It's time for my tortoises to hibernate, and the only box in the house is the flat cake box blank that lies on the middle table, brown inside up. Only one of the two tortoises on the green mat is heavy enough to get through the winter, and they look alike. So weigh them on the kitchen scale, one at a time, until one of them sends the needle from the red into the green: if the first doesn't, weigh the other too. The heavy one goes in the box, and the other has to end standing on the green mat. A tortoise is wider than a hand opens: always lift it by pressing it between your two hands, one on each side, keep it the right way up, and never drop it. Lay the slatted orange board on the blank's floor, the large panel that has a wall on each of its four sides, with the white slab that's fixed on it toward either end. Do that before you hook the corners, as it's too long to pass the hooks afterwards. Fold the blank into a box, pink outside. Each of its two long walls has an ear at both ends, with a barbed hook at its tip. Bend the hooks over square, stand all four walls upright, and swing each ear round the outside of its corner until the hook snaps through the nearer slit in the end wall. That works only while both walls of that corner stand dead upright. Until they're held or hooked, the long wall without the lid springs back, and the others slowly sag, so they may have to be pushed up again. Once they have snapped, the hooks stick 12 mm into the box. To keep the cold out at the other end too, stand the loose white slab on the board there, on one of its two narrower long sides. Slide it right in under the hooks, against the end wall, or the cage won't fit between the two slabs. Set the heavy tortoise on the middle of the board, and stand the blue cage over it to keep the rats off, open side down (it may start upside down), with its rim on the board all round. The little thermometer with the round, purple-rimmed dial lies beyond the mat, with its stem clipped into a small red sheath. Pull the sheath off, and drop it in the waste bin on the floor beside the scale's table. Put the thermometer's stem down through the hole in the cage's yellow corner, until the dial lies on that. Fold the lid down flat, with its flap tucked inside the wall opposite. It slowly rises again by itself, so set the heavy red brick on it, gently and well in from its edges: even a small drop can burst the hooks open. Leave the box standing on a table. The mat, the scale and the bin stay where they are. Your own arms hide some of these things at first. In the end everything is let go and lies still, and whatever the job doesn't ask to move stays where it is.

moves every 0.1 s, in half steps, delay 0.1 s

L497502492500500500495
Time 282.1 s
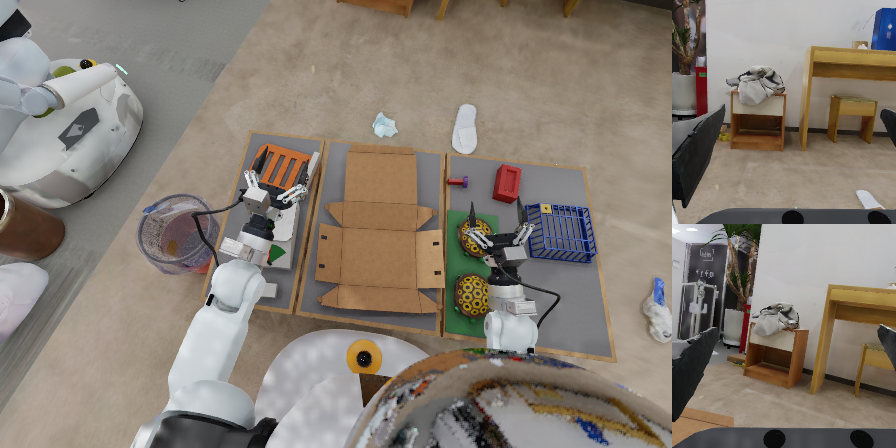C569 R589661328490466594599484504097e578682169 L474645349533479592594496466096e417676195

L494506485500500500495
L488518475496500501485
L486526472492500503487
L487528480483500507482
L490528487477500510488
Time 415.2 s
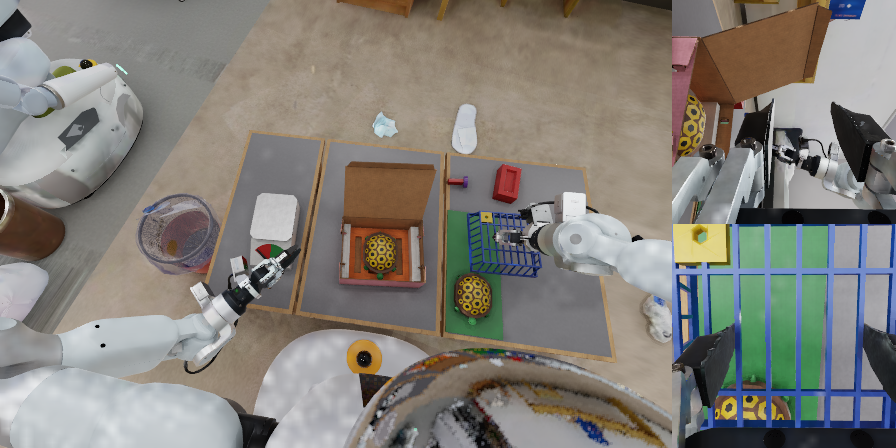C569 R613704316504594533600499490075e639569234 L476683304575500566500400500037e375607240

R425482483
R425482483502496500490
R425482483
R424484481
R425486483498496502490e487498524
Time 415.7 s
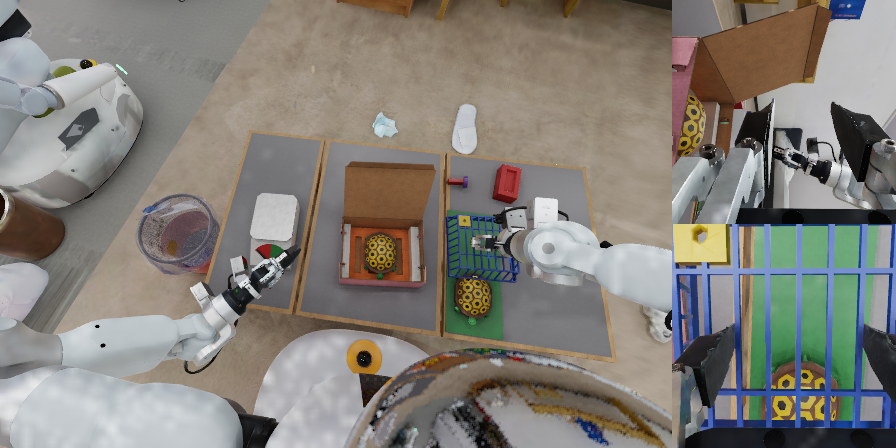C569 R596699312504594534600499491075e636566238 L476683304575500566500400500037e375607240

R423488483e488502530
R421490488
R419492488
R448496492
R448498494500494500490e492518529
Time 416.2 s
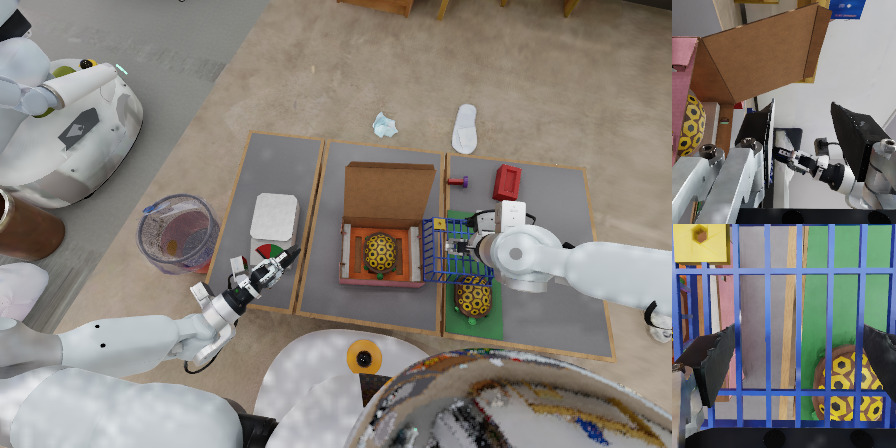C569 R578696309502594534600500492075e631565246 L476683304575500566500400500037e375607240

R437498495e490526540
R416498493
R445500494
R445504500e486528541
R436506506e482540551
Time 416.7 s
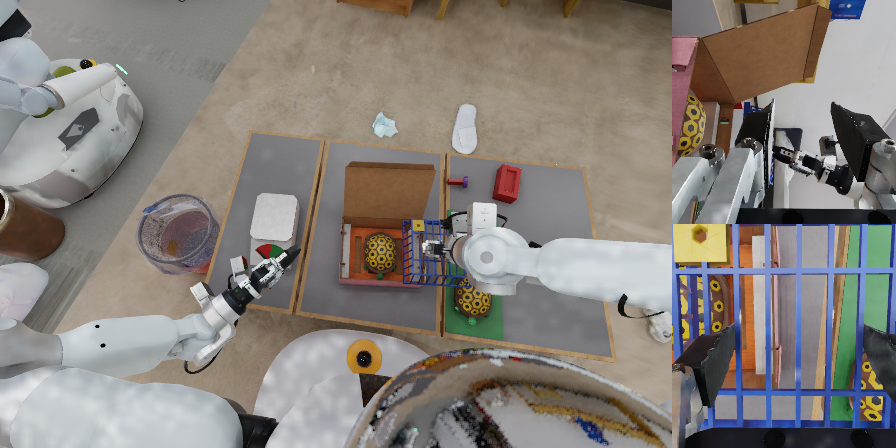C569 R565696308502594534600500494075e628567254 L476683304575500566500400500037e375607240

R416506505
R448506502
R451508508500496500490e486544539
R440512515e481560547
R421514514
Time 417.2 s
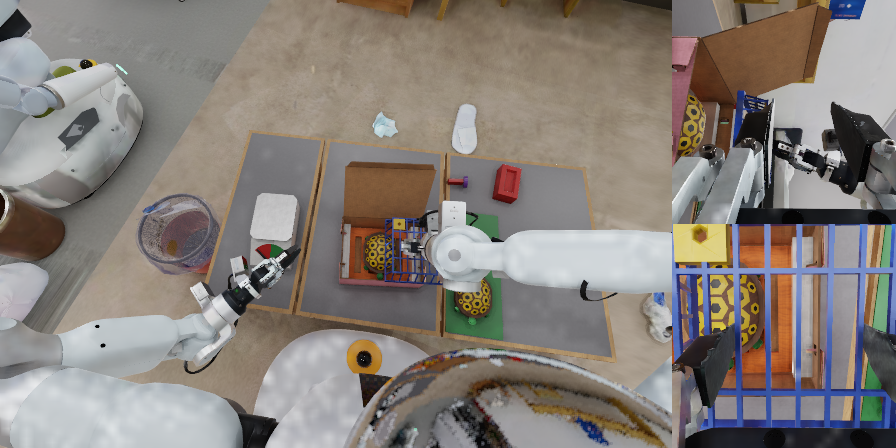C569 R551697310503594534600499494075e622575266 L476683304575500566500400500037e375607240

R444512506
R459510508e488550528
R463510512e496562525
R457512509
R465510507498498500490
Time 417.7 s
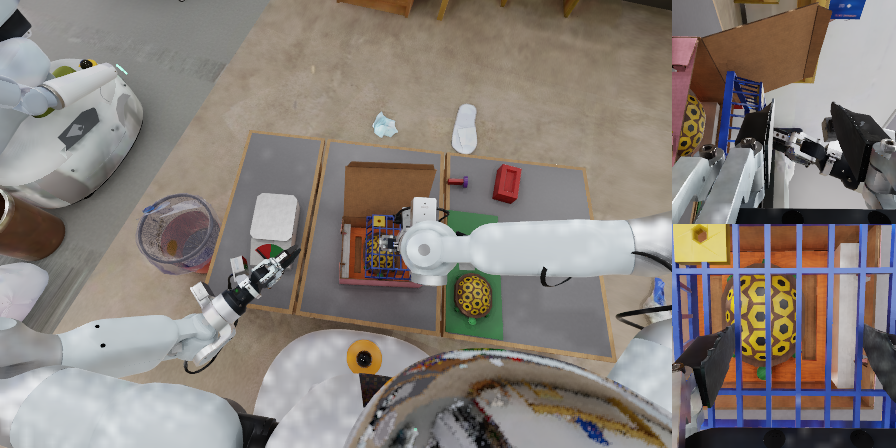C569 R540699313502594534600499494075e617587274 L476683304575500566500400500037e375607240

R473506506e494542513
R479504505e503550508
R478508501
R483506505
R483504507
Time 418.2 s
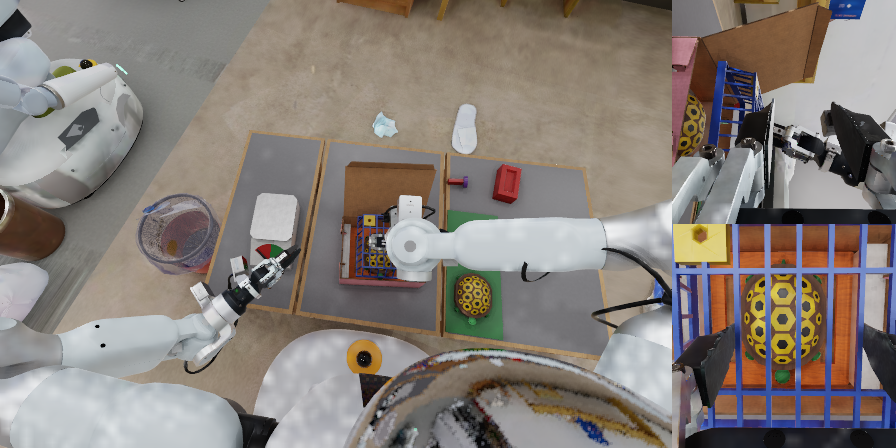C569 R534701314502594533600499495075e615594278 L476683304575500566500400500037e375607240

R485504506e497528505
R488504502e502532502
R492504499
hold
hold
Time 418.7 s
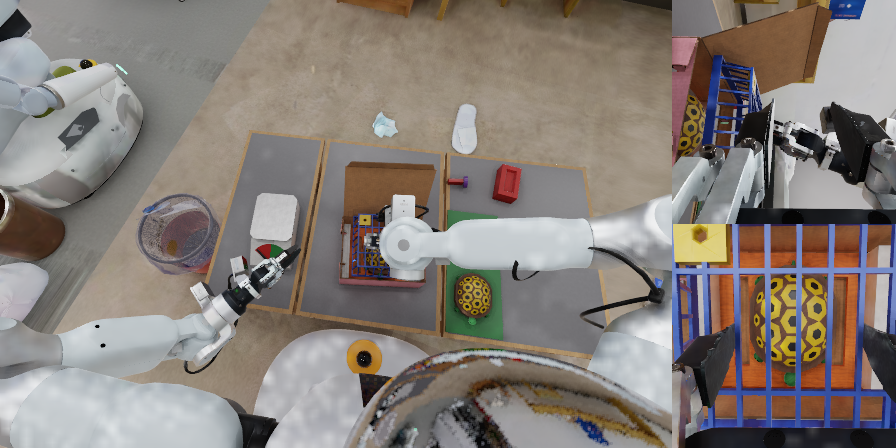C569 R532701314502594533600499495075e614598279 L476683304575500566500400500037e375607240

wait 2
R498502500
R498506500
R498510500
R498514498
R498518498e502522500
R498514498e504522499
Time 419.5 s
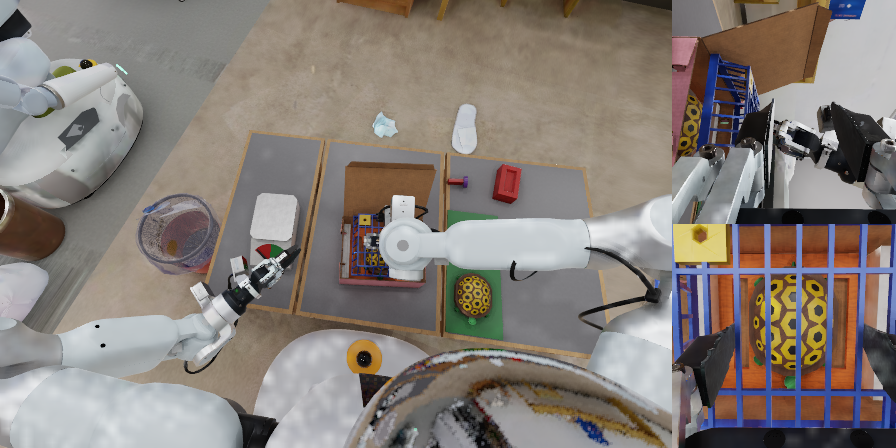C569 R532703315502594534600499495075e613600279 L476683304575500566500400500037e375607240

R497514496
R500514498
R500516498
R500518498
R500516498
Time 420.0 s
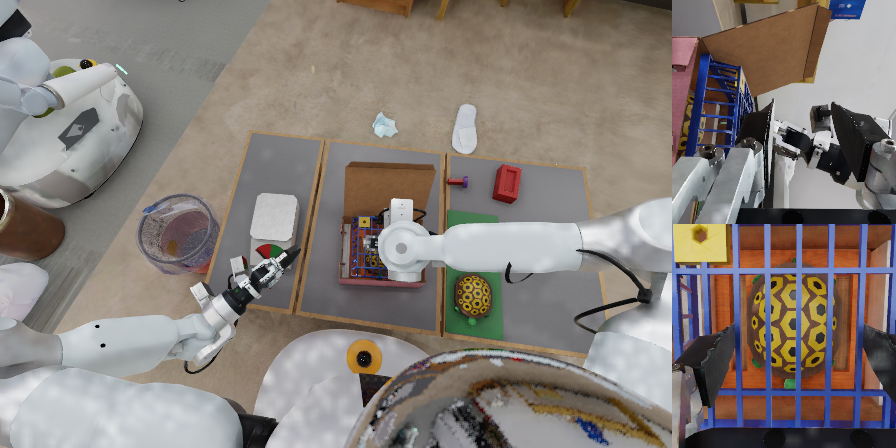C569 R532707315502594534600499495075e614603280 L476683304575500566500400500037e375607240

R500516498
R498516498
R498518498
R498518498
R498518498
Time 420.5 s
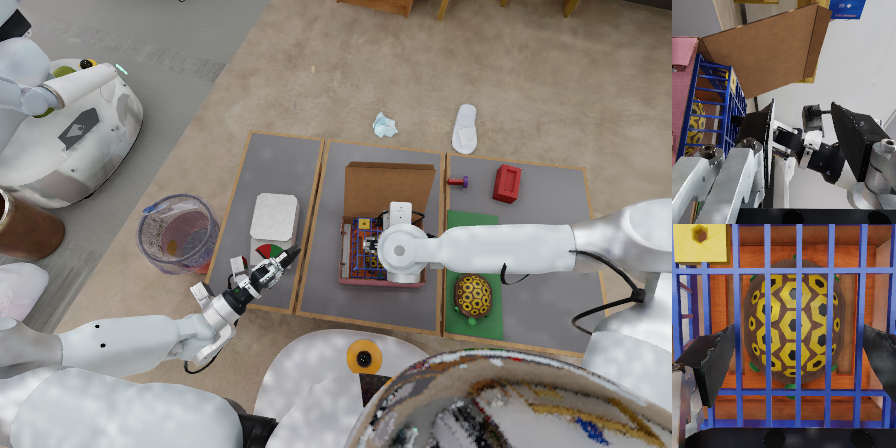C569 R532710315502594534600499495075e613605280 L476683304575500566500400500037e375607240

R498514498
R498514498
R498516498
R498518498
R498518498
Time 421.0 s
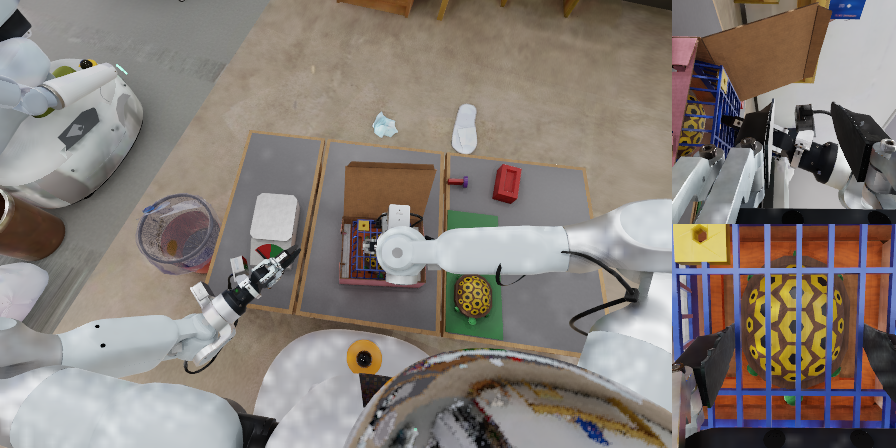C569 R532713315502594534600499495075e612607280 L476683304575500566500400500037e375607240

R498516498
R499516496
R500516498
R498518498
R498518498
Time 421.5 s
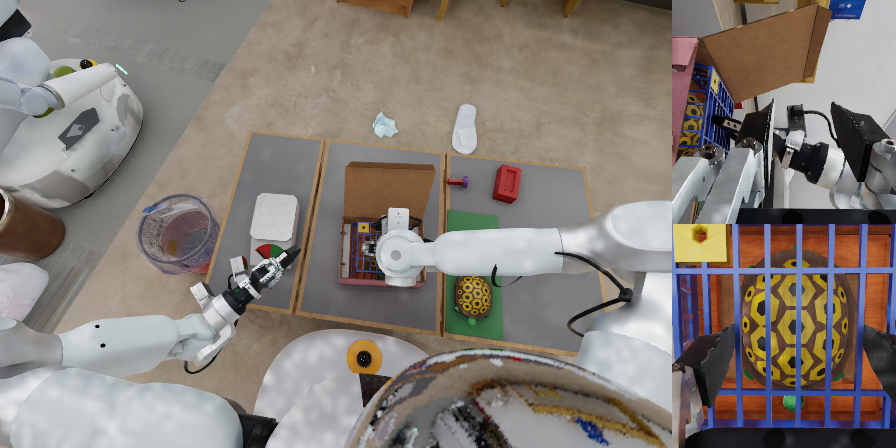C569 R532717315502594534600499495075e612609281 L476683304575500566500400500037e375607240

R497518496
R498516498
R498512498
R498512498
R498514498
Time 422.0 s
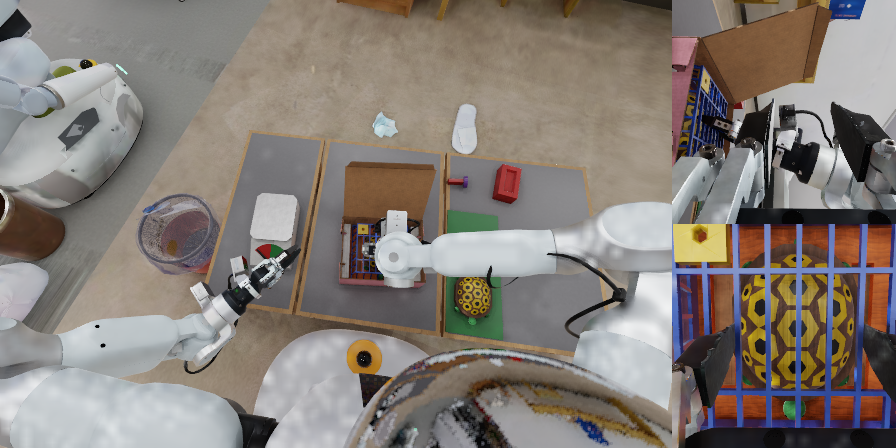C569 R532721315502594533600499495075e611611281 L476683304575500566500400500037e375607240

R498516498
R498514498
R498508498
R498504498
R500504498
